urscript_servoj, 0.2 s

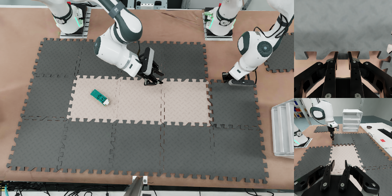R joints 42 29 8 -101 73 157 -99, 489 100 227, 9 76 -65, 99 -12 0, 42. L joints 21 12 -17 -153 3 164 3, 406 527 32, -2 -4 -100, -4 -100 4, 25. Camera 872 45 1041, -32 -2 -95, -2 100 -1
servoj([0.7333, 0.5029, 0.1433, -1.7551, 1.2757, 2.7477, -1.7241]) # right
rq_move(133) # right
servoj([0.3622, 0.2075, -0.3047, -2.6774, 0.0468, 2.8581, 0.0567]) # left
rq_move(182) # left

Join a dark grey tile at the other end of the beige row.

rq_move(132) # right
servoj([0.3472, 0.1995, -0.2959, -2.6936, 0.0638, 2.8651, 0.0335]) # left
rq_move(254) # left
